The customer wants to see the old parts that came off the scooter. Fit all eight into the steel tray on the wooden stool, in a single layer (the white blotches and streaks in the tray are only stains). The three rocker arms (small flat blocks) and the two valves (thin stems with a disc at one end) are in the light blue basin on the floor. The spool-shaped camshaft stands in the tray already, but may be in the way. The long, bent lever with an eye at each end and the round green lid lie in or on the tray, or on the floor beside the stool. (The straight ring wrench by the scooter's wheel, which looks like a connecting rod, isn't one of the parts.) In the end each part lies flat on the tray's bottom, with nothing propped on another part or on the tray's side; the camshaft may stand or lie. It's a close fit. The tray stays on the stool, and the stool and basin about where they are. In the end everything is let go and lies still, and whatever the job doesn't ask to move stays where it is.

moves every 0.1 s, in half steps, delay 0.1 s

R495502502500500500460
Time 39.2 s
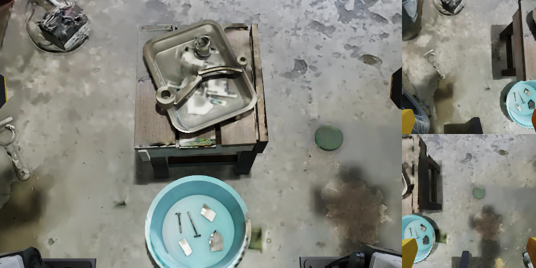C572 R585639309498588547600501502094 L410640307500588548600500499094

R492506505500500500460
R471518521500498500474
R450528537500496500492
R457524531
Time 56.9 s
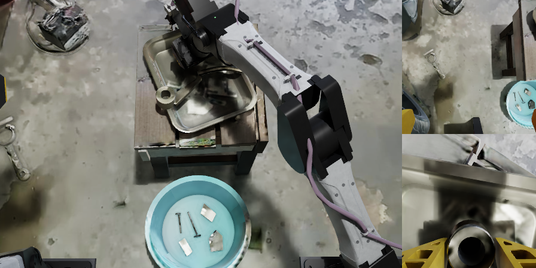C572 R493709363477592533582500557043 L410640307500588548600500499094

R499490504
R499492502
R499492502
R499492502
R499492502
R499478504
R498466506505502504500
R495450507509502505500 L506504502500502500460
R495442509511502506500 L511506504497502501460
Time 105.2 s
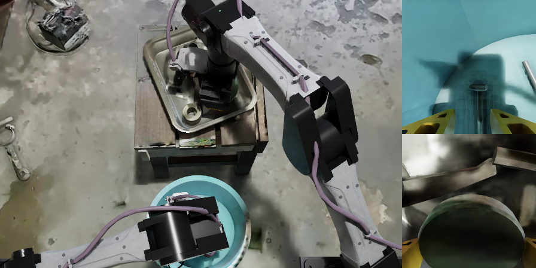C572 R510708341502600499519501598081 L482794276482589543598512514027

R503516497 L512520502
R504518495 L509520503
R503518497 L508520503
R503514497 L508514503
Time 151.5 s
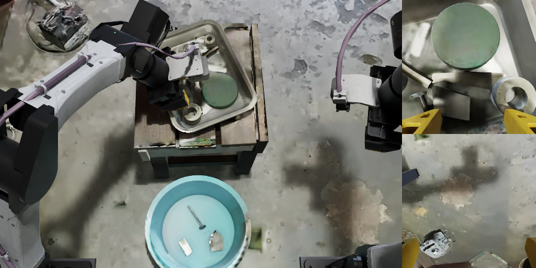C572 R580679311502600498519501598091 L489702337552585507513501401050

L496458452512516507500
L489476447509514510489
L486484438507514511489
L488480421507518511495
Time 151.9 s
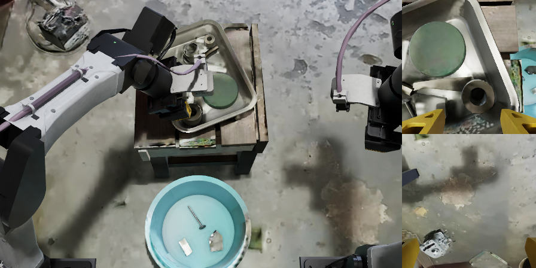C572 R580679311502600498519501598091 L490697327551586504504503400041

L492474446510514508500
L492474446510514508500
L488480438507516509500
L488484421507518511500
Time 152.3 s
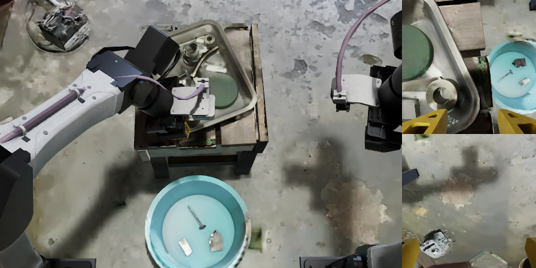C572 R580679311502600498519501598091 L491696315549587500495503400039

L491482448508514507500
L489486447508514507500
L488492438505516508500
L488496421505520510500
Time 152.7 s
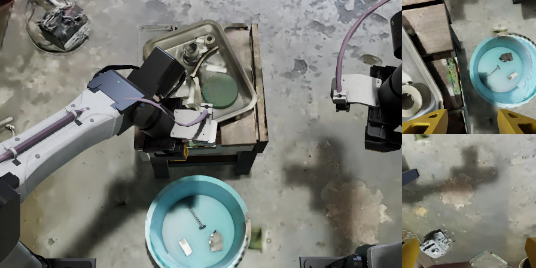C572 R580679311502600498519501598091 L491695304546589495487502401039

L492490446506516506500
L489500449506516506500
L488512445505518508500
L488520428504524508500
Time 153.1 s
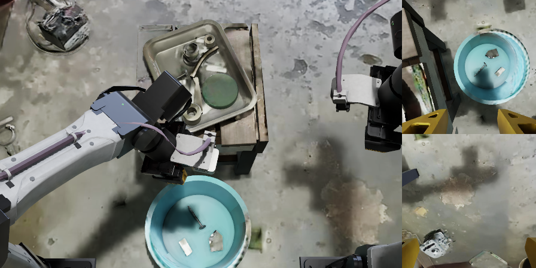C572 R580679311502600498519501598091 L490697292542590489477499403039

L491508454507518505500
L493516461508518503500
L495528460506520502500
L492544446502524505500
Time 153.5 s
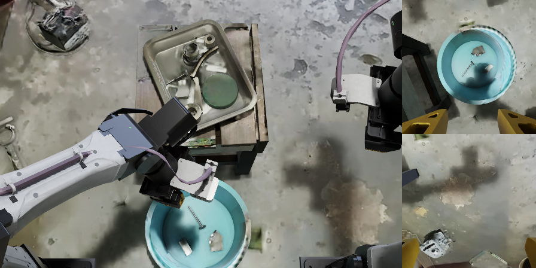C572 R580679311502600498519501598091 L490702282538591484467497406039

L492530463502518505500
L493540472502518505500
L494556475501520504500
L490578464497526508500
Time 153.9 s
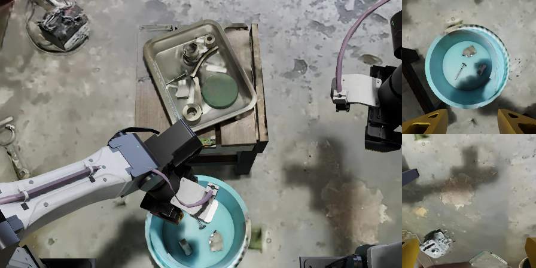C572 R580679311502600498519501598091 L490708276536591480458497409039

L488560470497520508500
L489558477497520503500
L495562483497520501500
L491582478494524504500
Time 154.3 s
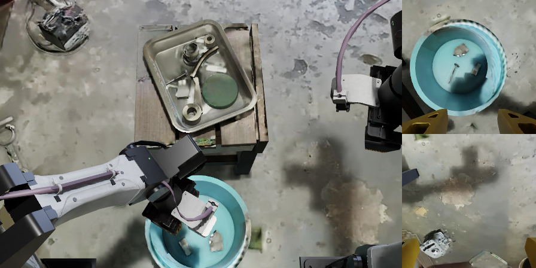C572 R580679311502600498519501598091 L490719272532592476450494414039

L489560479494518504500
L490558481495518502500
L497564486496520499500
L493582483495524502500
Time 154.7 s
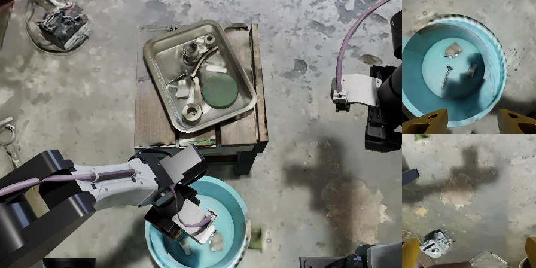C572 R580679311502600498519501598091 L489730269528591471443491418039

L487560483494518504500
L491558484496520501500
L502562490497520497500
L495582483494522500500
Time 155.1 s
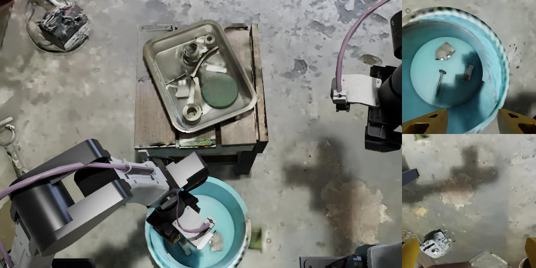C572 R580679311502600498519501598091 L488742267524591466437488424039

L499556491496518501500
L511552498498518495500
L522558504497520490500
L518576498496522492500
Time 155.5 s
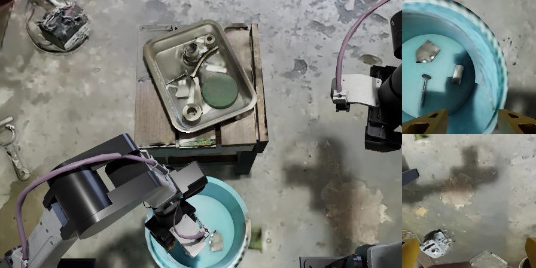C572 R580679311502600498519501598091 L486753264519590460431483429039

L510554497496518494500
L511554498496520494500
L518562502496520492500
L515576499496522492500
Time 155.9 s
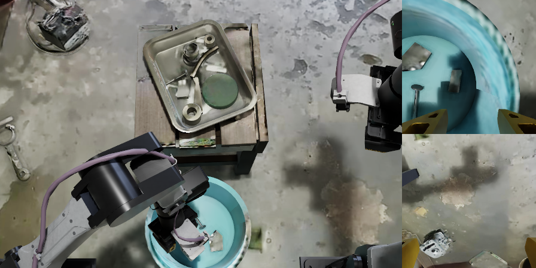C572 R580679311502600498519501598091 L486764262516588455426481436039

L508576495498518495500
L513564498500514494500
L516552504502512494500
L515538505504508495500
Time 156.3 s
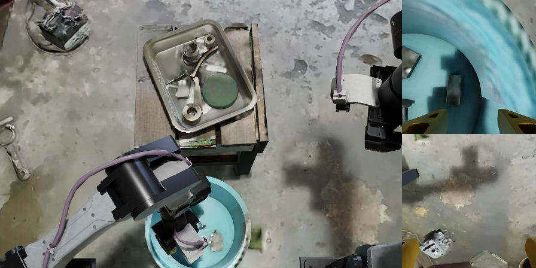C572 R580679311502600498519501598091 L486777261513587452421480442039

L514532507504506495500
L512530507505506498500
L512528509505504498500
L510526508505504498500
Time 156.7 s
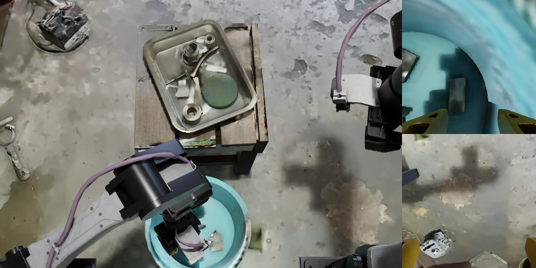C572 R580679311502600498519501598091 L486782260513587452420481443039

L509524510504504499500
L509518510
L509518510506504500500
L507520509506504500500
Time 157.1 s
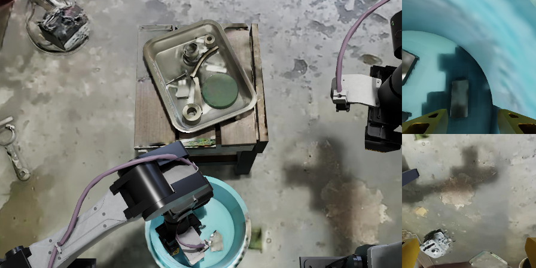C572 R580679311502600498519501598091 L487784260513587452420481443039

L505520508506504500500
L505516510506502500500
L506512513506502500500
L506508513
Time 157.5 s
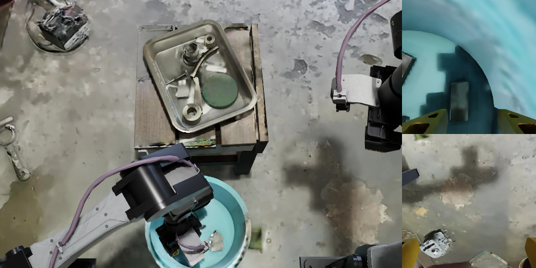C572 R580679311502600498519501598091 L487786260513587453419482444039

L506508513
L507508511
L506508513
L506508513
L506508513
L506508513
L506508513
L503506510
L499504504
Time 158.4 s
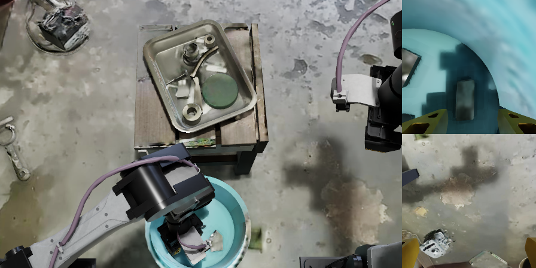C572 R580679311502600498519501598091 L488786261514588454419483444039

hold
hold
hold
L499514497499504502500
L502528494500506500500
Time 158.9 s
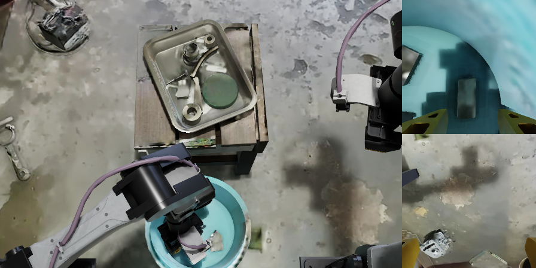C572 R580679311502600498519501598091 L488787261513588455419483444039

L503534492500508500500
L499532491500508500500
L501522496500506500500
L502518501
